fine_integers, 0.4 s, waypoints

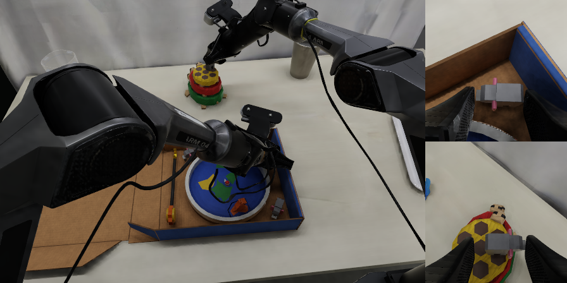R 579 -14 138, 48 52 -71, 74 -67 1, 45. L 322 -99 38, 55 -34 -77, -53 -85 0, 44. Camera -49 37 548, 63 -4 -78, -9 -100 -2
57890,-1381,13788,-24266,-10772,-10009,4517,32240,-9904,3751,26849,-7659,9776,4445

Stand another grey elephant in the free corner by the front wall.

58147,-1818,13692,-24339,-10665,-10055,4594,32333,-9983,4221,26698,-7583,9866,4442
